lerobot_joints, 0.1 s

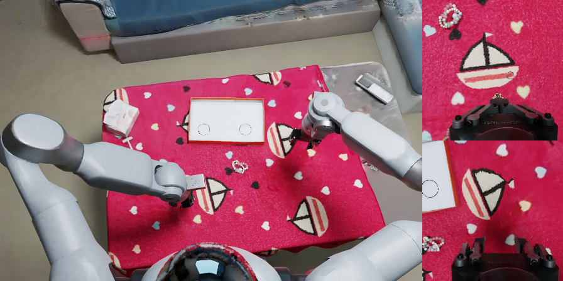R joints 22 31 -77 98 162 -38 67, 442 -302 164, 0 0 -100, -20 -98 0, 49. L joints -32 -58 108 -122 -90 39 -14, 280 70 98, 4 -16 -99, -99 -14 -1, 2. Camera 58 -13 1292, 34 1 -94, -1 -100 -2
{"right_j1.pos": 22.1, "right_j2.pos": 31.3, "right_j3.pos": -77.4, "right_j4.pos": 98.3, "right_j5.pos": 162.1, "right_j6.pos": -37.7, "right_j7.pos": 67.3, "right_grip.pos": 48, "left_j1.pos": -31.6, "left_j2.pos": -58.4, "left_j3.pos": 108.2, "left_j4.pos": -121.9, "left_j5.pos": -89.7, "left_j6.pos": 39.5, "left_j7.pos": -13.9, "left_grip.pos": 1}

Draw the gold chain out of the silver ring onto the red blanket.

{"right_j1.pos": 22.1, "right_j2.pos": 31.3, "right_j3.pos": -77.4, "right_j4.pos": 98.3, "right_j5.pos": 162.1, "right_j6.pos": -37.7, "right_j7.pos": 67.3, "right_grip.pos": 49, "left_j1.pos": -33.0, "left_j2.pos": -64.5, "left_j3.pos": 108.4, "left_j4.pos": -118.4, "left_j5.pos": -103.2, "left_j6.pos": 41.3, "left_j7.pos": -19.2, "left_grip.pos": 0}
